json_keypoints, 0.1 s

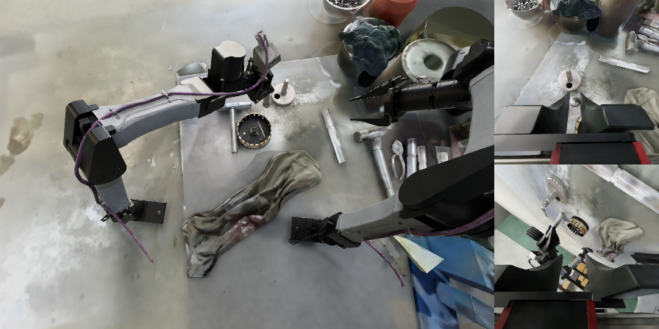R 346 -342 208, 24 63 -74, -76 -35 -55, 48. L 439 -109 146, 52 -76 -39, -82 -57 1, 20. Camera 72 -93 654, 20 6 -98, 10 -99 -4
{"right": {"points": [316.7, -418.3, 296.3, 371.3, -330.7, 226.4, 319.8, -354.1, 189.5]}, "left": {"points": [376.8, -18.0, 193.3, 422.6, -120.5, 146.5, 455.2, -98.1, 146.1]}}

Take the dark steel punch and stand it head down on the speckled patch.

{"right": {"points": [290.8, -446.4, 292.1, 349.6, -363.1, 221.3, 307.2, -390.5, 182.5]}, "left": {"points": [377.8, -10.3, 162.9, 427.8, -107.0, 111.3, 444.5, -95.9, 110.6]}}
